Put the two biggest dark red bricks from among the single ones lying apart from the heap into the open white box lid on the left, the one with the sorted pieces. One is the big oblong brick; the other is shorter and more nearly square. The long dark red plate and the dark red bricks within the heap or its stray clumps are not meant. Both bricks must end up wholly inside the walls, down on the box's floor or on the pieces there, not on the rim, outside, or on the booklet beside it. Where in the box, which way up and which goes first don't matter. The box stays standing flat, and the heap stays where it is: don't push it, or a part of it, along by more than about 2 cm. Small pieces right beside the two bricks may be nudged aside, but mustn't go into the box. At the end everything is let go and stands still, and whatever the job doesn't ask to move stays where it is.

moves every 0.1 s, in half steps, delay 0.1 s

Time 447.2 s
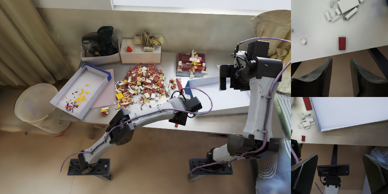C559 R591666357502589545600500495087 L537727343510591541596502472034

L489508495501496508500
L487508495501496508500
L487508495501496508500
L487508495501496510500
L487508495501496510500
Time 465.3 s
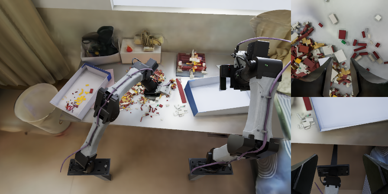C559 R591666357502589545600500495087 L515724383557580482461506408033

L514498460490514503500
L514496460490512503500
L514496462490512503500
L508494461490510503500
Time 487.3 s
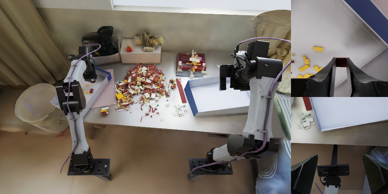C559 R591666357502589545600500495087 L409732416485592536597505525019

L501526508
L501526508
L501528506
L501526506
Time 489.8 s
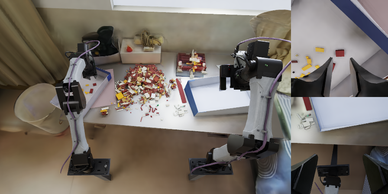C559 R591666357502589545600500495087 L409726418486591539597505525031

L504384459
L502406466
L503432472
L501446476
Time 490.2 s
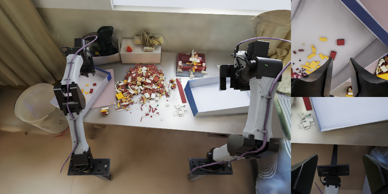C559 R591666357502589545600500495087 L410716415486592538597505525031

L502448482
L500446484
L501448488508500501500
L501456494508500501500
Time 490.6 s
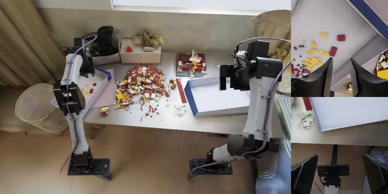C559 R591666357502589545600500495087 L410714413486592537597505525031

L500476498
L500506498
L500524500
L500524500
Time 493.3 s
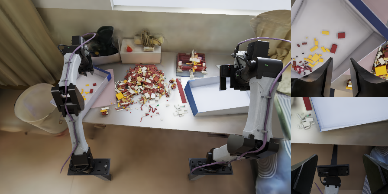C559 R591666357502589545600500495087 L410710412486591539597505525031

done
